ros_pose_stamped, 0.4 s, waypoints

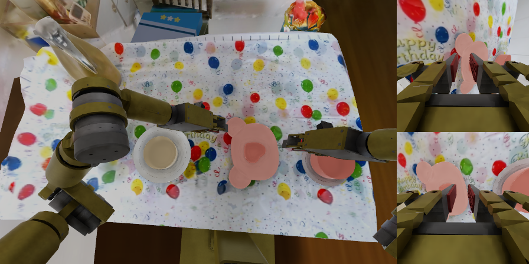R 390 -118 115, 15 18 -97, -18 -96 -21, 22. L 434 83 107, 11 -55 -83, -1 -83 56, 22. Camera 292 105 621, 24 8 -97, 6 -100 -7
right_pose: {position: {x: 0.3902, y: -0.1179, z: 0.1150}, orientation: {x: -0.988, y: 0.099, z: -0.068, w: 0.100}}
right_gripper: {position: 0.0217}
left_pose: {position: {x: 0.4337, y: 0.0827, z: 0.1069}, orientation: {x: 0.955, y: 0.011, z: 0.053, w: 0.290}}
left_gripper: {position: 0.0217}

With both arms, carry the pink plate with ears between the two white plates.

right_pose: {position: {x: 0.4122, y: -0.1176, z: 0.1385}, orientation: {x: -0.987, y: 0.097, z: -0.071, w: 0.104}}
right_gripper: {position: 0.0236}
left_pose: {position: {x: 0.4550, y: 0.1868, z: 0.1246}, orientation: {x: 0.955, y: 0.010, z: 0.059, w: 0.290}}
left_gripper: {position: 0.0238}
